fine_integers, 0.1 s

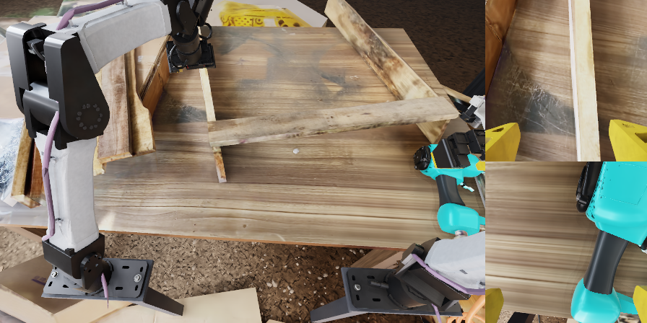R 224 -448 141, 22 11 -97, 4 -99 -10, 93. L 515 162 180, 58 14 -80, 22 -97 -1, 64. Camera -91 -9 565, 59 4 -81, 4 -100 -2
22365,-44764,14112,-30180,-498,-3455,9311,51549,16197,18013,-28891,-3210,-9548,6422

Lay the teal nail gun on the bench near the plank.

19915,-47244,13902,-31101,2673,-2623,9402,51569,16206,17985,-28891,-3210,-9546,6464
